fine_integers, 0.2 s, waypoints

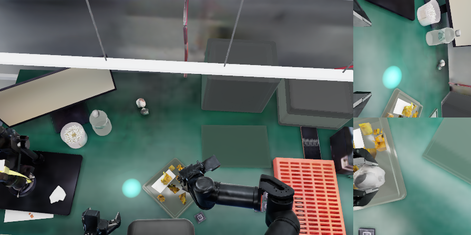R 365 -104 39, 0 0 -100, -86 -51 0, 41. L 249 234 103, 79 -12 -61, -15 -99 0, 107. Camera 64 -28 1383, 42 -2 -91, 0 -100 2
36507,-10439,3859,27212,-15597,13,4099,24930,23422,10305,27516,-2076,13598,10660

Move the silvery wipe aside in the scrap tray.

36053,-10098,5969,27222,-15567,-18,0,24930,23422,10305,27516,-2076,13598,10660
